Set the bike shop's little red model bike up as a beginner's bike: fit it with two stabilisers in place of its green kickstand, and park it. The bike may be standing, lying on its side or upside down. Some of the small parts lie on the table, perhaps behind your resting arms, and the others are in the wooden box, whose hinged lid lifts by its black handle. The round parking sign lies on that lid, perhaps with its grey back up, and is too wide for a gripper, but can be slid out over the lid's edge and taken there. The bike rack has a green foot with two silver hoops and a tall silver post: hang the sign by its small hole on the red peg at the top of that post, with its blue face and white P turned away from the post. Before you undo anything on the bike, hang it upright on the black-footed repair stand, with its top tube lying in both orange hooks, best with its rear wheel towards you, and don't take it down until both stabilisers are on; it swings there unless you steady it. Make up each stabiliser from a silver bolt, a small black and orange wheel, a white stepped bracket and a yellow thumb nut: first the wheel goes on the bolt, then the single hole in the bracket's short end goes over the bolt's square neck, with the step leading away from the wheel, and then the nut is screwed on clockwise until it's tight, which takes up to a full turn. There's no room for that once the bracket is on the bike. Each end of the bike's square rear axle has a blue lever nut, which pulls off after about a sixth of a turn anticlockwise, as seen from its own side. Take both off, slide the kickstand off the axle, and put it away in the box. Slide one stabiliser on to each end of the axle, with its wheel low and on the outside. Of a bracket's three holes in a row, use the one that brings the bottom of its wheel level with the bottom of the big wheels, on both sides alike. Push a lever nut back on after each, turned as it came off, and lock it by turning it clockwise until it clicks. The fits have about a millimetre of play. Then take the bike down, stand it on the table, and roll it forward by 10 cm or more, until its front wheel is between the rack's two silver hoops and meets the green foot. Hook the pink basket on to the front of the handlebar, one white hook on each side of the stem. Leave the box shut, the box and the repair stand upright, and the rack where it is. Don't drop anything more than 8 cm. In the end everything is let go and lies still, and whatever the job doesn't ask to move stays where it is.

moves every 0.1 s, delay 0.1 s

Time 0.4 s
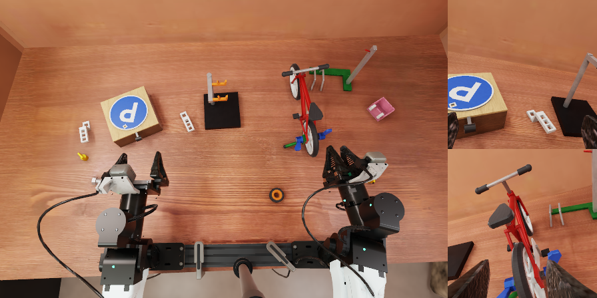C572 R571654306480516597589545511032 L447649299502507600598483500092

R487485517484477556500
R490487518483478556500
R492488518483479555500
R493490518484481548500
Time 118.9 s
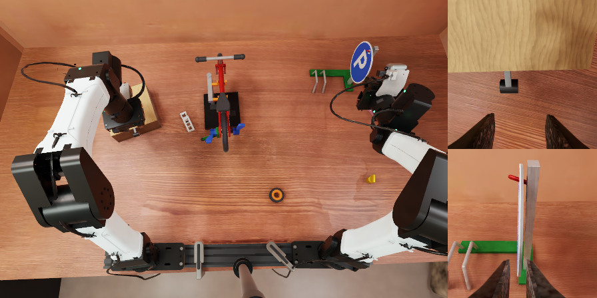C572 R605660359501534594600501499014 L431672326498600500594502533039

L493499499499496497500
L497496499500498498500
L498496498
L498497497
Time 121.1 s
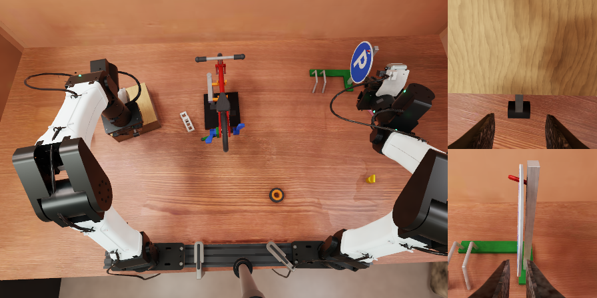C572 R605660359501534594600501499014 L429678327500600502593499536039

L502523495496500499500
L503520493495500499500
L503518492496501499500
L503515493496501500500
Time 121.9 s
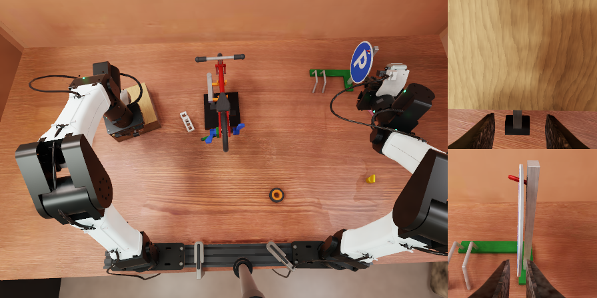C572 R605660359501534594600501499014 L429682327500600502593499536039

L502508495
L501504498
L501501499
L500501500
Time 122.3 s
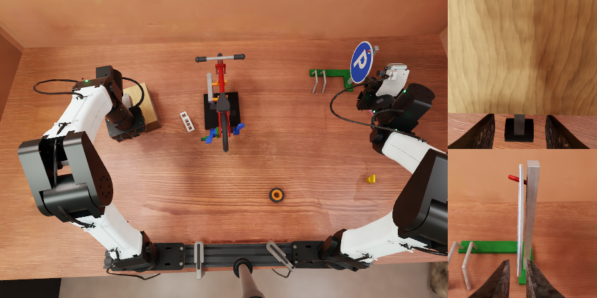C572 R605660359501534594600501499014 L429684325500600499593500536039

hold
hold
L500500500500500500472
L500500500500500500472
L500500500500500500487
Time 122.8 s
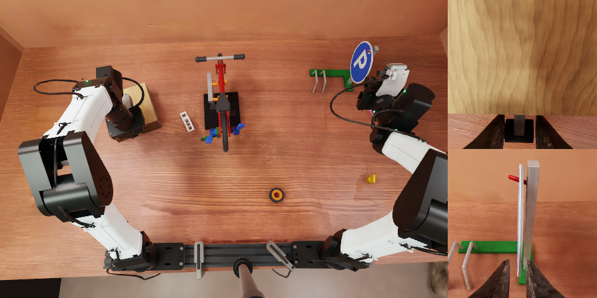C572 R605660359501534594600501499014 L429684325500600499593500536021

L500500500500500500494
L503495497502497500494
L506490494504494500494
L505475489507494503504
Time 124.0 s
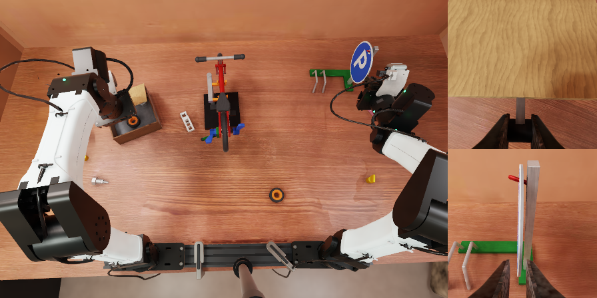C572 R605660359501534594600501499014 L426656333487594531592500540018

L466440549524496513500
L464449553523496513500
L464459551520496511500
L463468553520496511500
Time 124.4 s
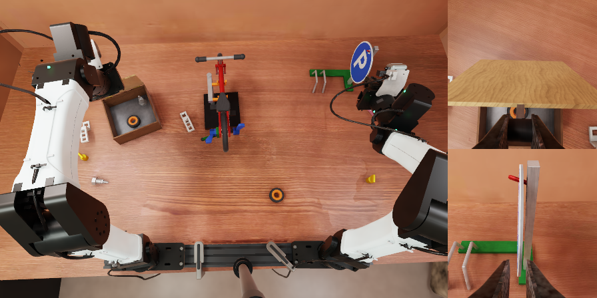C572 R605660359501534594600501499014 L420644348478583551592500540018

L462475553520496511500
L464483546517496509500
L467489539514496508500
L472491528511496506500
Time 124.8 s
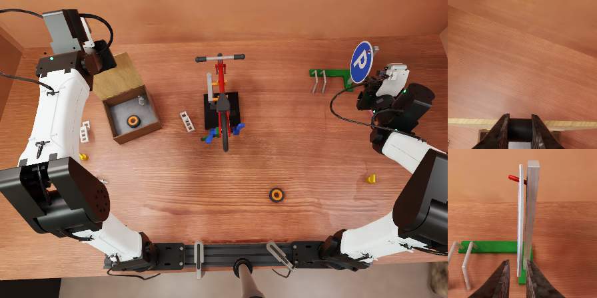C572 R605660359501534594600501499014 L411640368471567569592500540018

L475492521509496505500
L486497509504497502500
L496503503500498500500
L497502499499498500518
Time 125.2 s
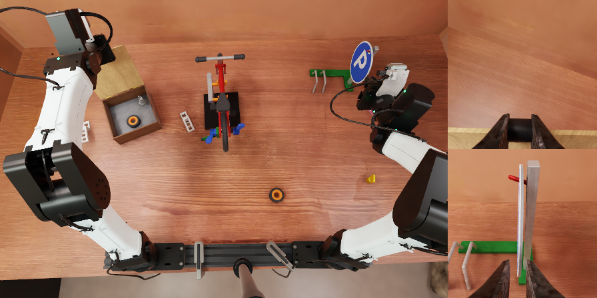C572 R605660359501534594600501499014 L409641374469562572592500540018

L496502499499498500518
L496501499499498500511
L496499499
L501485490501498500500
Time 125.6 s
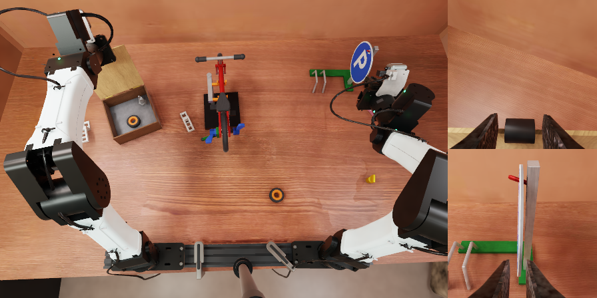C572 R605660359501534594600501499014 L409642374469562572592500540035

L505473481502498501500
L508473479502498500500
L509472481503499500500
L507475488504499501500
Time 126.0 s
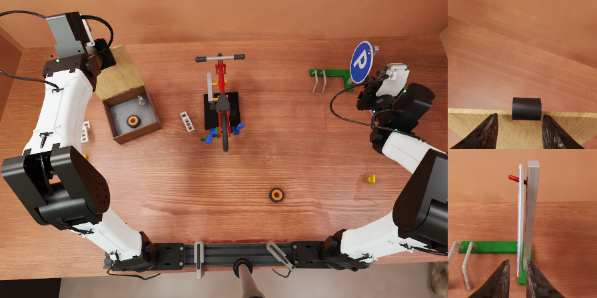C572 R605660359501534594600501499014 L409642370469564570591501541035

L506483492
L505487493
L504485494
L503483495503499500500
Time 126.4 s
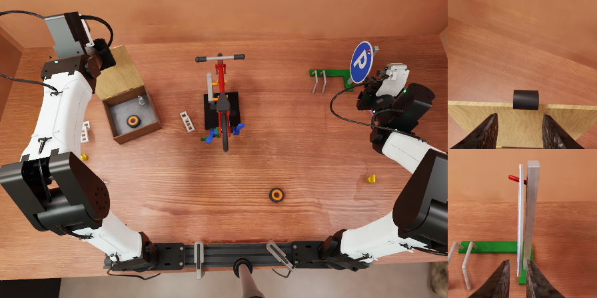C572 R605660359501534594600501499014 L410641368468564570591501541035

L503483496503500500500
L501488498
L501494499
hold
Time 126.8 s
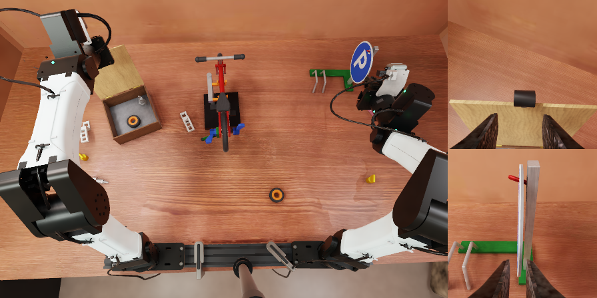C572 R605660359501534594600501499014 L411636367468562571591500541035

hold
hold
hold
R488494499494506510508 L512496488502499497505
R475489498488512519508 L524493475504498495505
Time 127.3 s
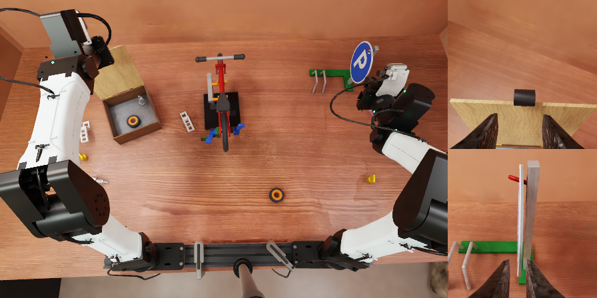C572 R604661359501535594600502498016 L411637367468563571591499541036

R458483493481517528500 L540490455505498493500
R449475492478520532500 L547486445505498493500
R447479490475522534500 L550490443507499496500
R447487490472524535500 L550497444508499499500
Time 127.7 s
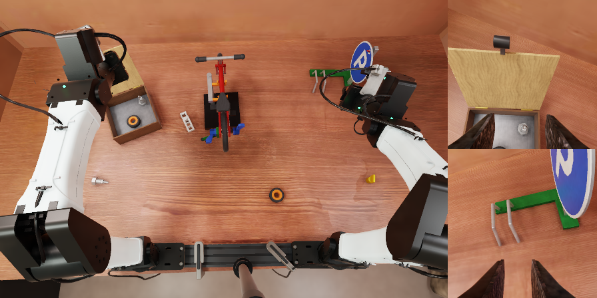C572 R585663350495568573593529479022 L428632349473561575592492539039

R443491489470523536500 L550512446509499504500
R437491489469522538500 L548520448509499507500
R434494490467522539500 L547527449510499511500
R430498487465521540500 L544528451511498513500
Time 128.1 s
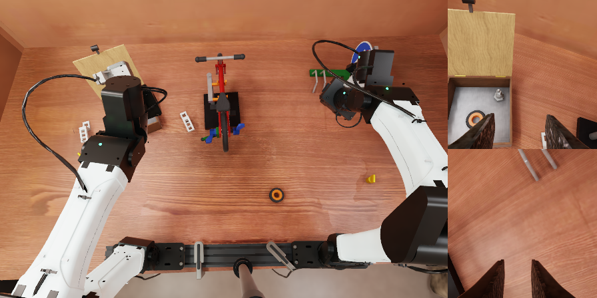C572 R566660342480587544573543448022 L450636330477550584595492531039

R428497486464521540500 L544529451512498514500
R427496484462521540500 L542528451512497514500
R426494483460521540500 L543529451513497514500
R426493481459521540500 L545530452514497513500
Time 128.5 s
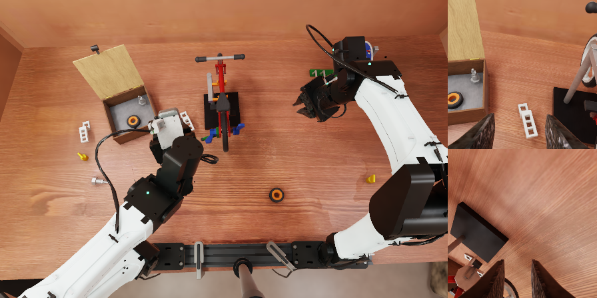C572 R545660334453587515544538419022 L473645313482535592598500519039

R427496477457520539500 L552532455512500511500
R429499474454520538500 L559532458511504510500
R437496474459517534500 L549538473507505503500
R444494473463514530500 L539542487503505496500
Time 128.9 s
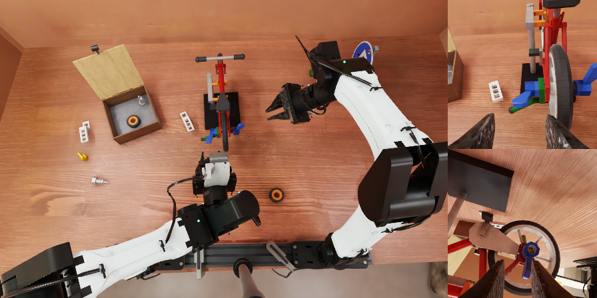C572 R525659328426568498518517403022 L495658298490527596599512507039

R462497480471510523500 L519530503501501491500
R477499485477508517500 L505522509500500492500
R488498491485505511500 L497515508499499496500
R492498493489503507500 L494514505497499502500
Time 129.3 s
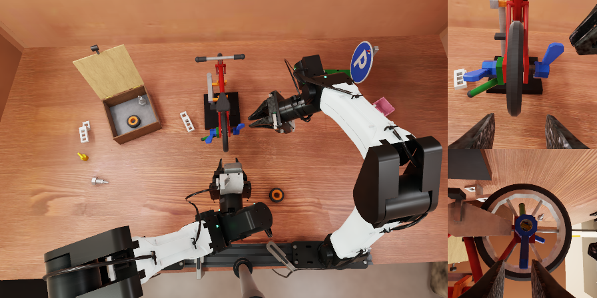C572 R517660324415553493508499400022 L502663299495524597600496506039

R494497495493501505500 L494513503497500504500
R495498495495500503500 L494512503497500504500
R496498495496500503500 L494512503498499504500
R496499496496500503500 L495510503498499504500
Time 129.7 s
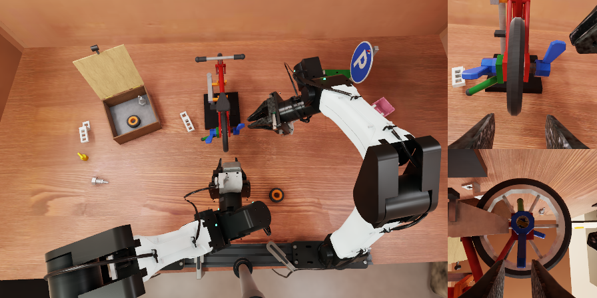C572 R516659323414551493506496400022 L501664300495525597600497506039

R496499496497500502500 L496509502498499503500
R497499497 L497506501
R498500498 L498504501
L499503500
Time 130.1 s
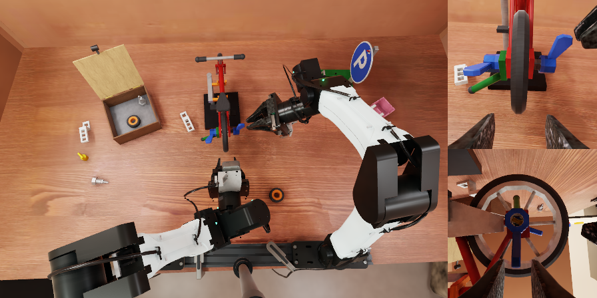C572 R515659322413549491506493400022 L500666300494526596600499506039

hold
hold
hold
hold
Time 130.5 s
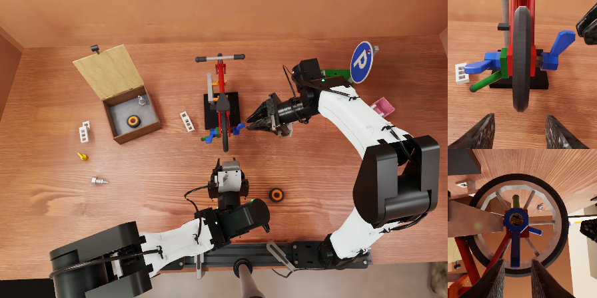C572 R515659322413549491506493400022 L500666300494527596600500506039

hold
R496504500499499500500 L501501508500501501500
R491509500498499501500 L502504515500502502500
R488510500 L500506519499502503500
R488511498497500502500 L499508518498503505500
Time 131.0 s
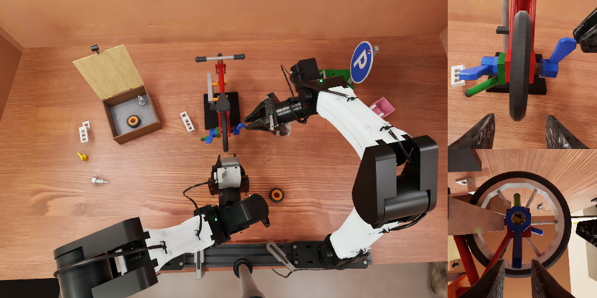C572 R513659323413549491507496400022 L500666303494526596600497507039

R488512498497500502500 L499506516499502504500
R488511497497499502500 L499505515500501503500
R492508498497499501500 L499504509500501503500
R497507499496500500500 L500502504
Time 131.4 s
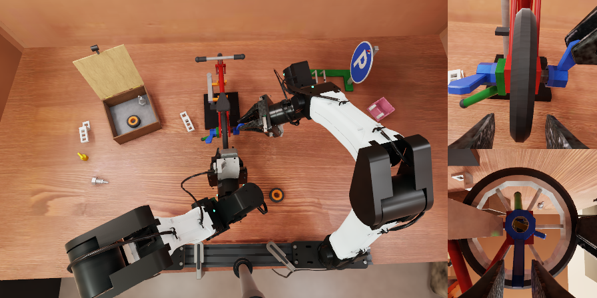C572 R509660322412546491509498400022 L499669309493526596600499508039

R500508500496501499500 L502500501
R500508500497501499500
R500508500
R500508500
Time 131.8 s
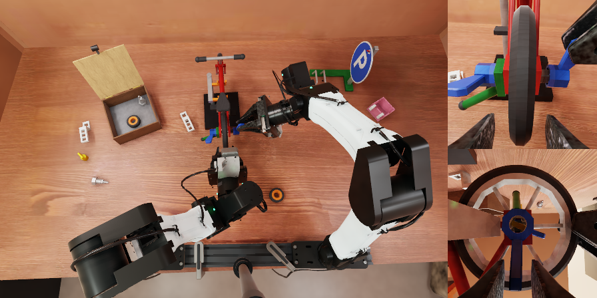C572 R509661322412546491508496400022 L500669310493526596600500507039

R500507501
R500506501
R500506501
R500504501
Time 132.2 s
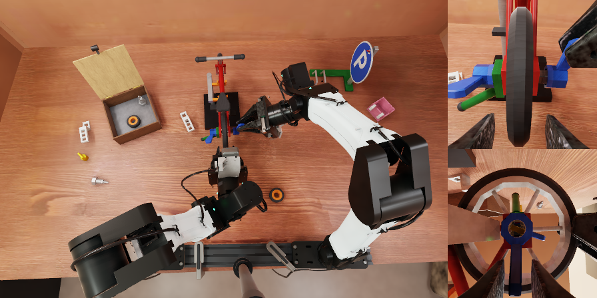C572 R509662322412546490508495400022 L500669310494526596600500507039

R500502501
hold
hold
hold
R500500500500500500479 L500499500500500499469
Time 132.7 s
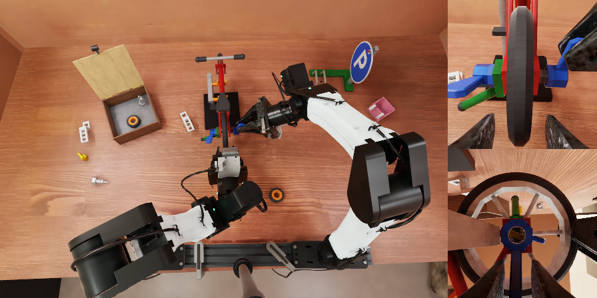C572 R509662322412546490508494401022 L500669310494526596600500507039

R500500500500500500479 L500499500500500499469
R500500500500500500494 L500499500500500499486
R501500500500500500495 L500499500500500499494
R502496500508501500495 L500499500500500499494
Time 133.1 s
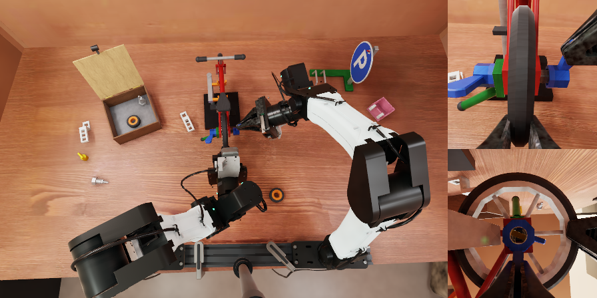C572 R508662322412546490508494400006 L500669310494526596600500507015

R502492499516502500495 L500499500500500499494
R503492497524502500495
R504492496528503499495 L501498499
R504493496531503499495 L501498499
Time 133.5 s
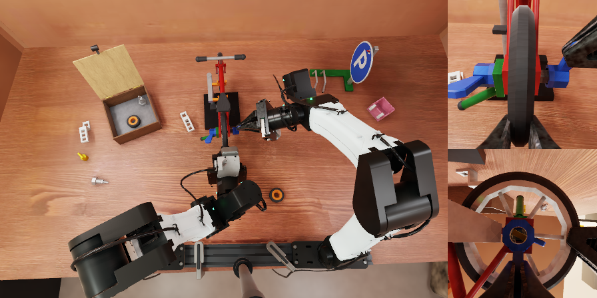C572 R508663321411545498508511401006 L499669310494527596600501506015

R503494496532503499495 L501498499
R504494497532503499495 L501498500
R504495497531503499495
R503495498532503500495
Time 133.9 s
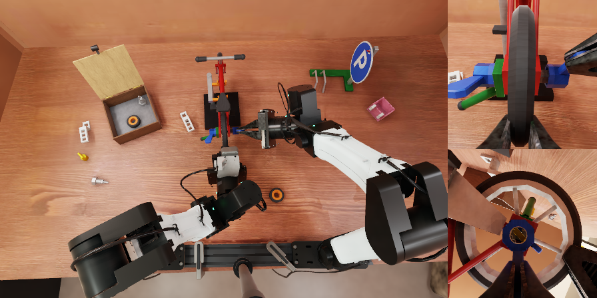C572 R509663319409539516505546411006 L499669310494527596600500507015

R503495498533503500495
R503499498532503499495
R503503498531503499495
R502502499528503499495
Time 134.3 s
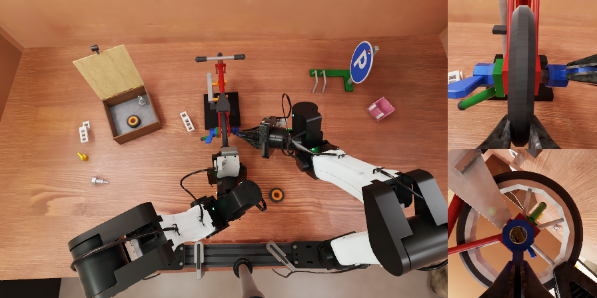C572 R509664318409529529501573431006 L499669310494527596600500506015

R502503500525503499495
R501502501519502498495
R501501501515502498495
R500501500509501499495
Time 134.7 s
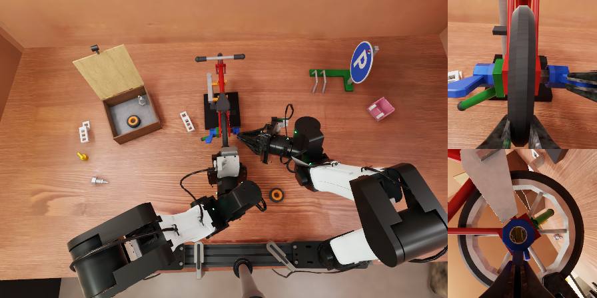C572 R509665317409522535500584446006 L500669310494527596600499506015

R500501499505500499495
R508499501504500499495
R515496503505501499495
R518498502504501498495
